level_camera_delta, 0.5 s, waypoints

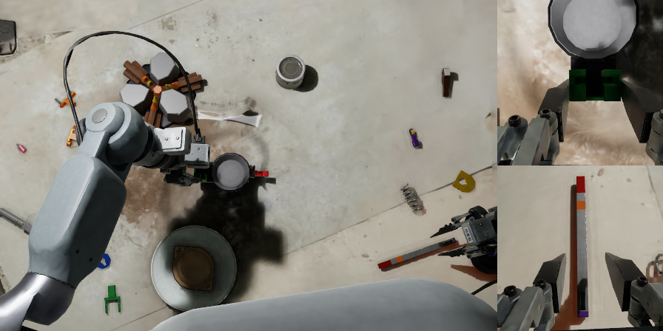R 382 1160 80, -58 79 -20, -33 0 94, 37. L -100 1151 232, 37 93 -1, -2 0 -100, 42. Camera 1204, 0 98 20, 100 0 0

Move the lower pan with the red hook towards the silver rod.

R500500500500500500499 L511509503501501500458
